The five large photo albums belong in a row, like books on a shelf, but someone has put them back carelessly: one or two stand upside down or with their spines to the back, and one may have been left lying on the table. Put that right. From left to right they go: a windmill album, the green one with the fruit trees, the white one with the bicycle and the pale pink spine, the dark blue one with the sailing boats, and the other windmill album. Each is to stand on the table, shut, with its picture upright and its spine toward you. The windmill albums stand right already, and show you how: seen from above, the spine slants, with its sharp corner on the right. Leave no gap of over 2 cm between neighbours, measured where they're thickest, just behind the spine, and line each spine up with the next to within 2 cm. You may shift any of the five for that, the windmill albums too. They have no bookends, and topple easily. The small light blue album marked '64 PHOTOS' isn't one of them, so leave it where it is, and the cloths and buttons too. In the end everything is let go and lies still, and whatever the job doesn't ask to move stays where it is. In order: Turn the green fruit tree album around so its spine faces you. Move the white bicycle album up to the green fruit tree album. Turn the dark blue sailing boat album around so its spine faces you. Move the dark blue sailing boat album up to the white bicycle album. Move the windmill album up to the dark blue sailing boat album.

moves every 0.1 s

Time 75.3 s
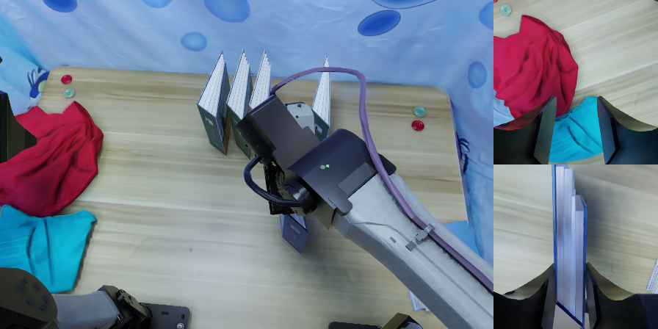C568 R512641292497593537600499509029 L406620314528576559590500457046

R496491516505529499490
R499492524504519499490
R501494530504511498490
R504494539504506498490
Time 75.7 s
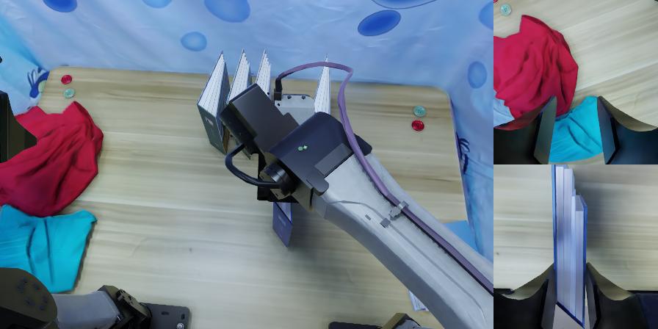C568 R510641297503593537600499493029 L406620314528576559590500457046

R508494546504505498490
R509493542505504499490
R507492534505503499490
R504492523505501499490
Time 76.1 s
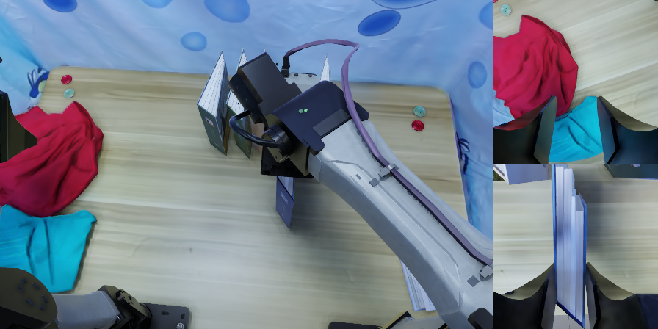C568 R512641306506593537599498489029 L406620314528576559590500457046

R501492518504500500490
R502494514504500500490
R503494513504501500490
R502494512504501500490
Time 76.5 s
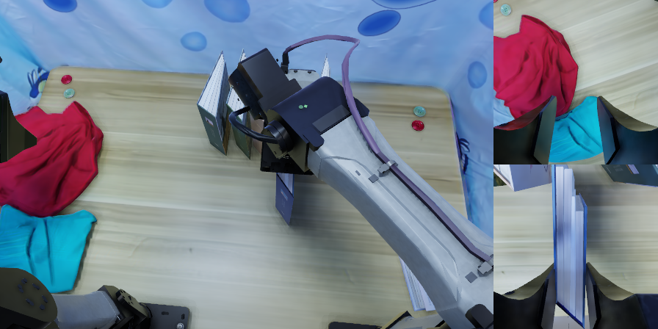C568 R512640307506593537599498489029 L406620314528576559590500457046

R502494512504501500490
R501495512504501500490
R501496509503500500490
R501498506
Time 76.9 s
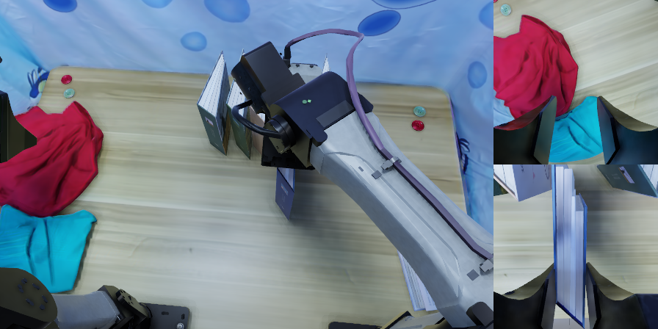C568 R512639309505592539599499489029 L406620314528576559590500457046

R501499504
R501499503
R500500502
hold
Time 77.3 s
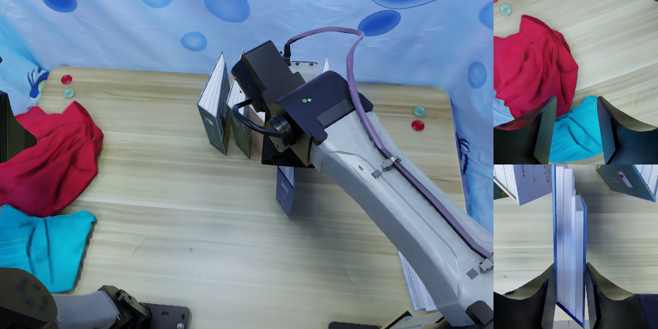C568 R512639310506591540599499489029 L406620314528576559590500457046

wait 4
R500501503
R500501506499500499490
R501501515
R502501521
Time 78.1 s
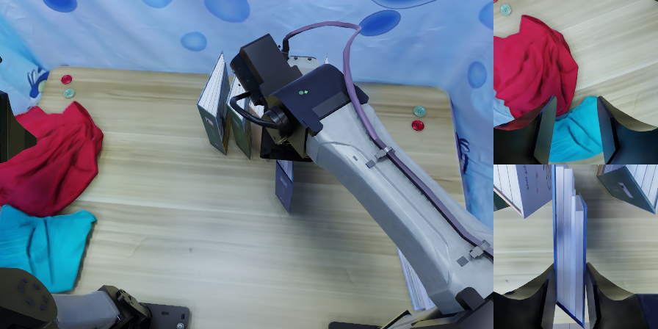C568 R512639313506591540599498488029 L406620314528576559590500457046

R504501525
R505501526498498499490
R504501527498498500490
R504502527497497500490
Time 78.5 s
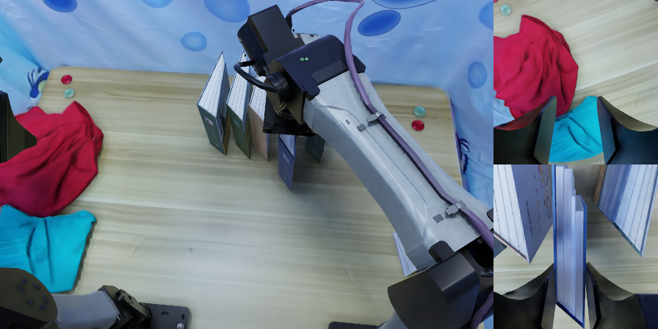C568 R514639325508590542599497487029 L406620314528576559590500457046

R503503525496497500490
R502503525495497501490
R500504521495497501490
R499505518495498501490
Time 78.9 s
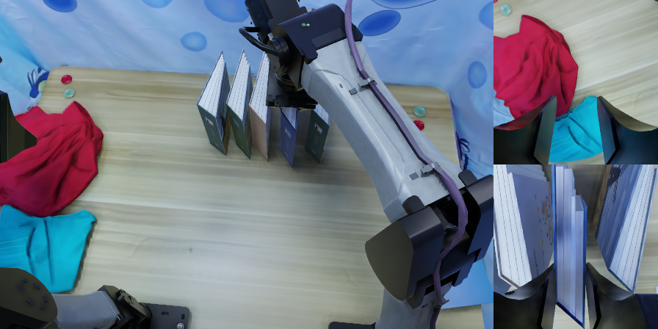C568 R515639337508590543599497487029 L406620314528576559590500457046

R497507512495498501490
R495508509495498502490
R495507503495498502490
R495506500495498502490
